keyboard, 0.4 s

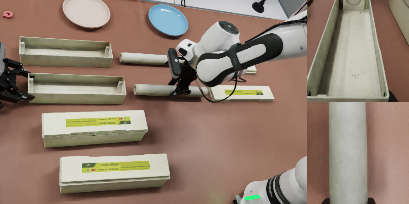R 360 853 638, -15 99 -3, -17 1 99, 42. L -135 861 546, 85 50 16, 18 0 -98, 81. Camera 892, 27 80 53, 95 -32 0

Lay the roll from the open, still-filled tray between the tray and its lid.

R> f6 x40 L> x41
